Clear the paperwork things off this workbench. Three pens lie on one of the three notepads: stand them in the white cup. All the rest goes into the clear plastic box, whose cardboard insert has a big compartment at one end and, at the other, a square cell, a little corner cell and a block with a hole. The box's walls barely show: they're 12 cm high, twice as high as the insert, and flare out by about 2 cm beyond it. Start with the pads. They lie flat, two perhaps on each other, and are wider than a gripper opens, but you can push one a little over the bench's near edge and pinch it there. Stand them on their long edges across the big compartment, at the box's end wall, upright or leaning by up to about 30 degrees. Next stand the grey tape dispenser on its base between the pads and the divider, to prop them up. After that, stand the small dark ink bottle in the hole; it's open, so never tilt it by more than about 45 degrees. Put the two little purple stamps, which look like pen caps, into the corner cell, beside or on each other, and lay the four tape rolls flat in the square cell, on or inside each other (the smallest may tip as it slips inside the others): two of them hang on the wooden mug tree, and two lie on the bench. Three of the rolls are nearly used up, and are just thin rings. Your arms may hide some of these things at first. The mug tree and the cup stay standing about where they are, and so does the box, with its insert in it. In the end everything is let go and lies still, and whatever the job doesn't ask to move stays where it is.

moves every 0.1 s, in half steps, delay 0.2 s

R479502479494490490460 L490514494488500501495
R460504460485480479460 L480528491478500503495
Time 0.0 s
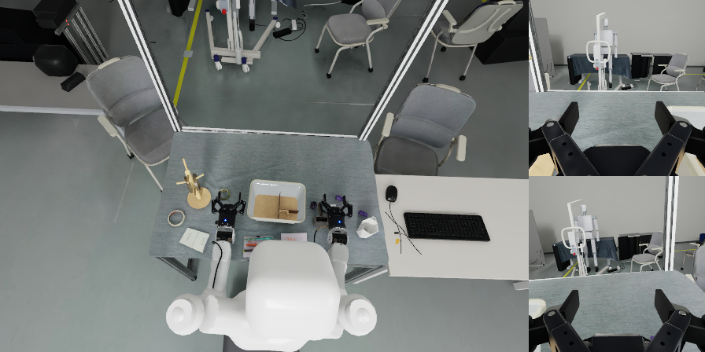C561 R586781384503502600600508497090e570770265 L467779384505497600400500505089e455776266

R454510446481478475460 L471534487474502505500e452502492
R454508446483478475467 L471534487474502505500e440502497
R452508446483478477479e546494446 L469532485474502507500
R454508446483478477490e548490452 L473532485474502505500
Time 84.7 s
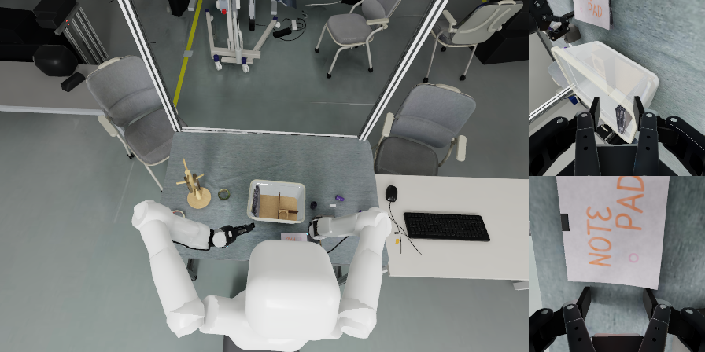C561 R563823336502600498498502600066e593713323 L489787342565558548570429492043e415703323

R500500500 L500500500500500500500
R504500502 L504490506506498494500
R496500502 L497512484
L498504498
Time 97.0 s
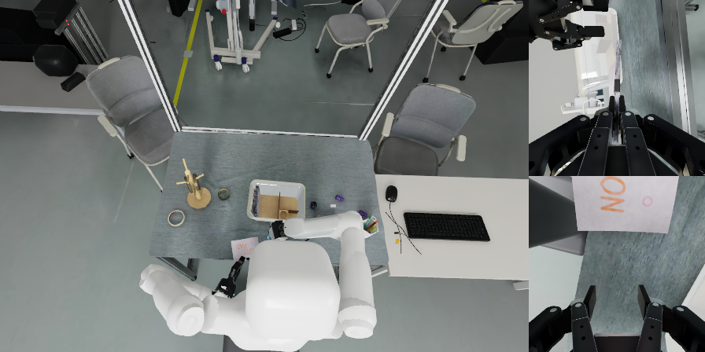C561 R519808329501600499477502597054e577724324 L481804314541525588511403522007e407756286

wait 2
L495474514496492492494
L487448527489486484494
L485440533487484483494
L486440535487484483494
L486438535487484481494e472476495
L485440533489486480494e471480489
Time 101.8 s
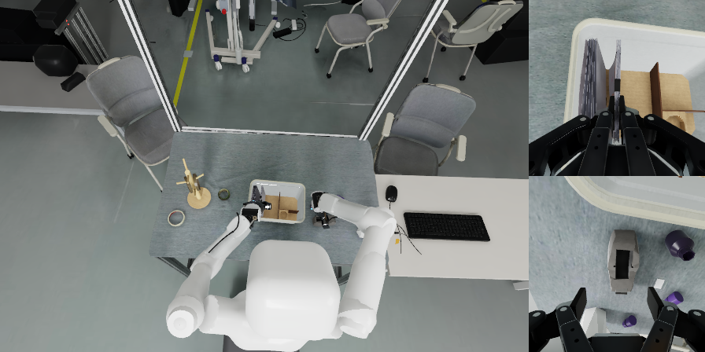C561 R581800362537593501493502600075e594709323 L500792376518579558402516509007e449763299

R498498506 L506504498498500500506e498496506
R498500504 L506504496e496496506
L494470502
L490442502
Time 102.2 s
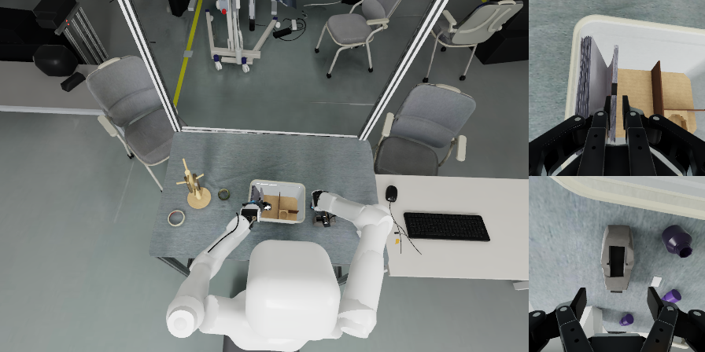C561 R581801362537593501493502600075e592708324 L501793376518580557402516509016e448763300

L492446506
Re490486506 L480452503
Re488482509 L468452497
R500494504 L466452502
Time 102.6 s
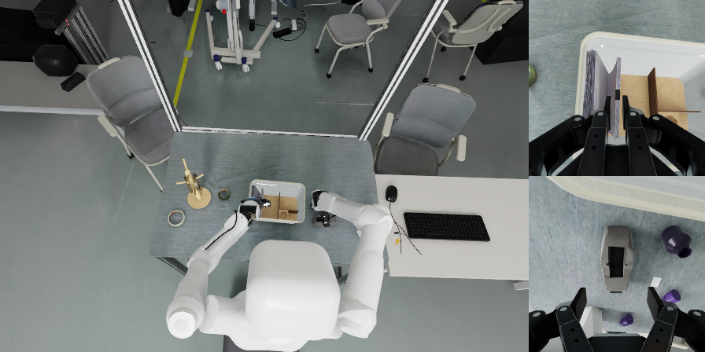C561 R581802362537593501493502600075e592707325 L498782375518580557402516509016e445760303

L468464501
L470474501
L472480501e488502497
Re486484507 L478484499e494502494
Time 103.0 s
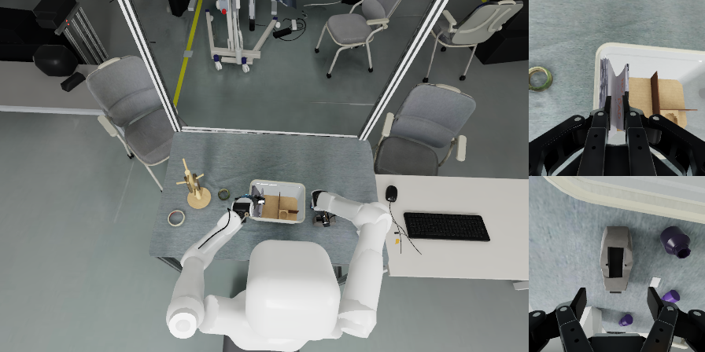C561 R581801362537593501493502600075e590706325 L492775375518580557402516509016e441758304

Re484482509 L486492497
R500498504 L488494497
L486494499
L486494499
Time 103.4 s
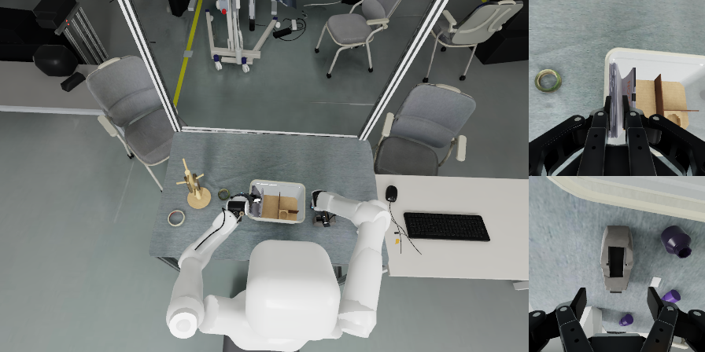C561 R581801362537593501493502600075e589704326 L489772375518580558402515509016e438758304

L486492499
L490494498
Re488486507 L496496500
Re490486504
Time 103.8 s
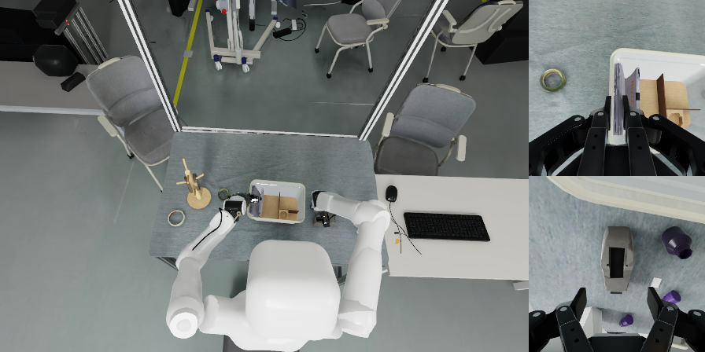C561 R581802362537593501493502600075e588704326 L486771375518580557402516509016e437758304

R502496504
hold
hold
hold
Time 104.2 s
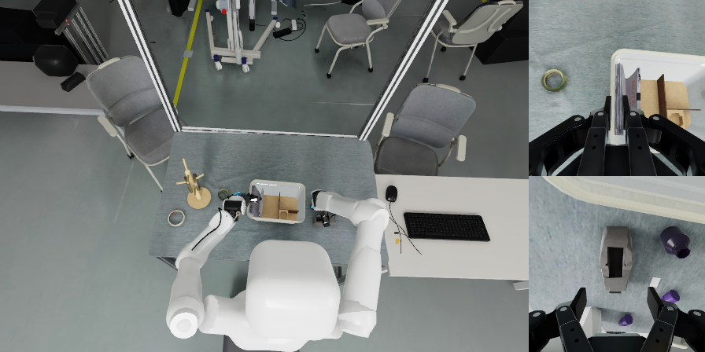C561 R581801362537593501493502600075e588703327 L486771375518580558402516509016e436757304

hold
hold
hold
hold
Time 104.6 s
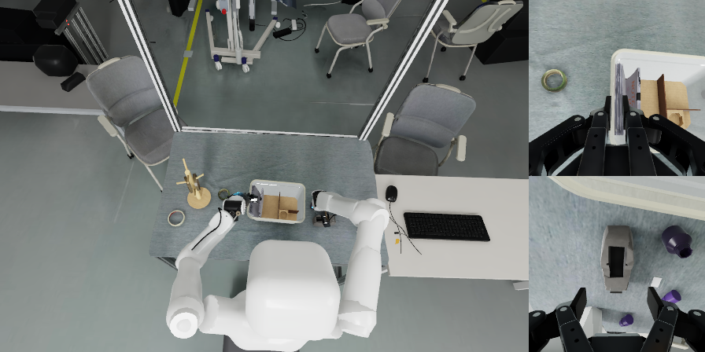C561 R581801362537593501493502600075e587704327 L486771375518580557402516509016e436757304

R502520500
R504540500
R506552496
R506552496
R506544496
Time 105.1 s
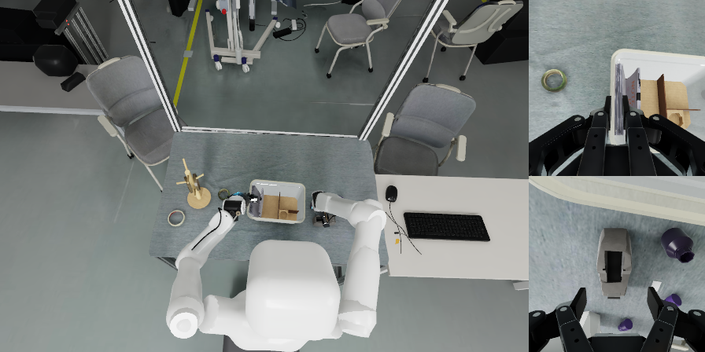C561 R582808363537593502493501600075e585708327 L486771375518580557402516509016e436757304

R504538494
R504526496
R502520494e484506503
R502510496500500500461e488500503
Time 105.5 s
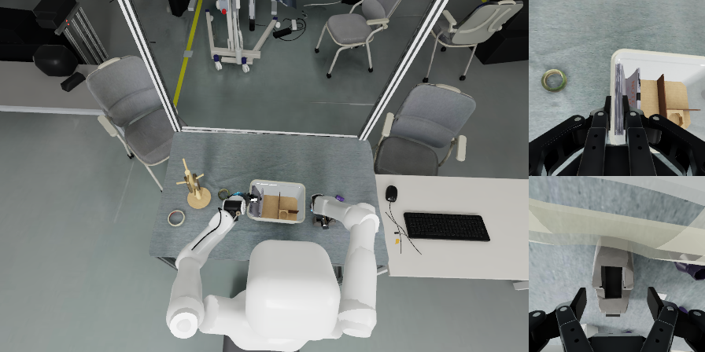C561 R582814363537593501493502600075e583713326 L486771375518580557402516509016e436757304

R502500502500498500461
R502498502500500500472
R502500500500500500486
R502500500500500500486
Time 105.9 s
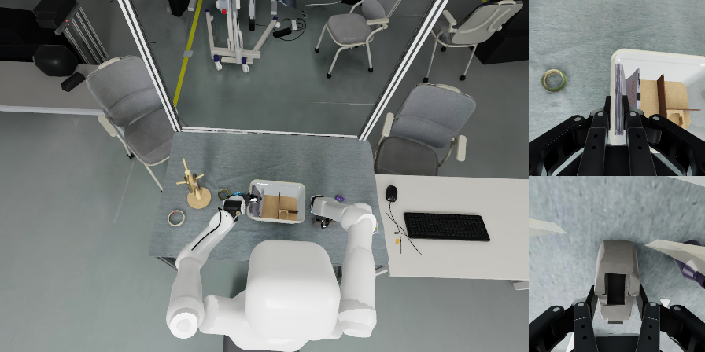C561 R582815363536593501493502600050e582713327 L486771375518580557402516509016e436757304

R502500500500500500486
R502476500
R502450500
R500434506
R500432506
R498458506
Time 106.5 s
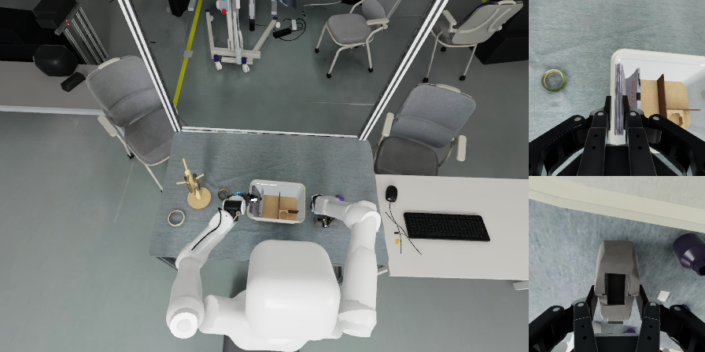C561 R583806362537593500493502600050e585707327 L486771375518580557402516509015e436757304

R500484506
hold
hold
hold
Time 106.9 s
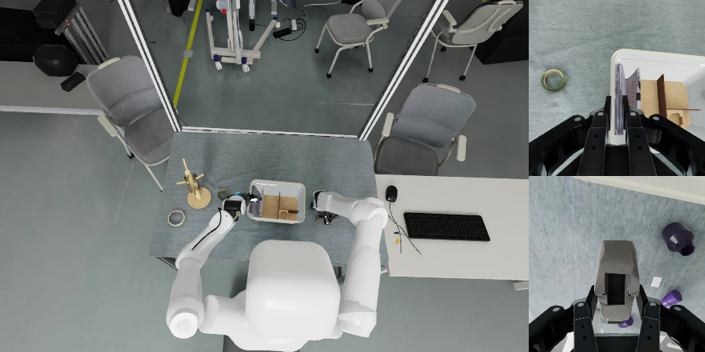C561 R583803363536593501493502600050e587701327 L486771375518580557402516509015e436758304

R488472497500490500490 L488508501502500500511
R478444493502480500490 L476514499502502500511
R476426499504476502490 L466520498502502502508
R486450503502486502490 L476514499
R484452503502486500490 L478516497500502502500
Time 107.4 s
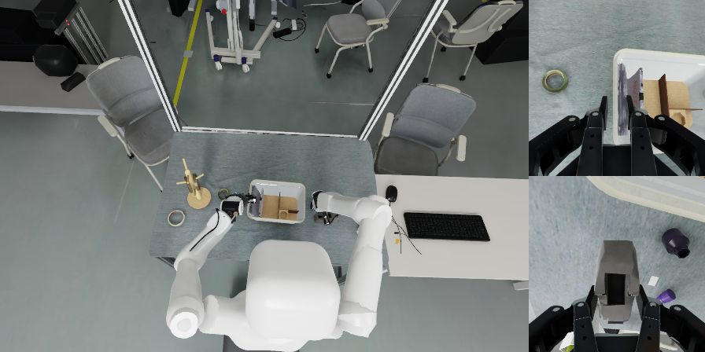C561 R579795361536593505481502598050e588695327 L483772375519579559402516510026e434758302

R476442497502478500490e494440496 L472516497
R472432499502474502490e492430494 L466520498502502502500
R466434506504470500490 L462522496502504502500
R456438506504466500490 L458526494502504502500e457500476
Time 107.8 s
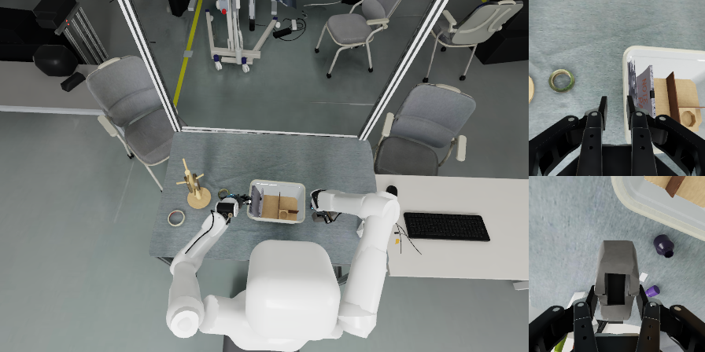C561 R574783360533594512466501594050e588684326 L478775375520578559402515513026e429759299

R466458504502478502490 L466518498e465496486
R460468510502476502490 L464520496500504504500
R448472512502466502490e456460502 L460524496502506504500
R433478517502462502490e440462505 L448528494502504504500
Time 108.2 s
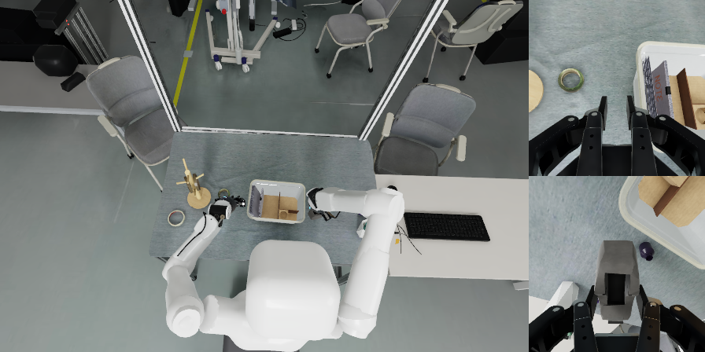C561 R568775361531593518451499587050e585676325 L473778374521578559402515516026e423760295

R437484521504462500490 L450528492502504502500
R437498521502464500490 L450528492502504502500
R435506523502466502490e440496509 L448528492502504504500
R433514521502468502490e432498509 L448528492502504504500
